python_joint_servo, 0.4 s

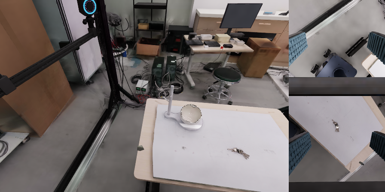R joints 52 -1 -109 101 122 -19, 357 -494 473, 32 -1 -95, 60 -77 21, 84. L joints -55 -3 -109 77 -125 119, 351 496 466, 30 -1 -95, 62 -76 20, 84. Torso joints 81. Base. Camera 105 1 753, 75 -1 -66, -2 -100 0
right.servo_j([0.915, -0.022, -1.900, 1.760, 2.129, -0.335])
right.gripper.move(0.084)
left.servo_j([-0.952, -0.045, -1.895, 1.348, -2.187, 2.075])
left.gripper.move(0.084)
torso.move(0.081)
base.move(0.000, 0.000, 0.000)

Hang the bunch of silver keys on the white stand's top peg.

base.move(0.009, -0.005, 0.041)
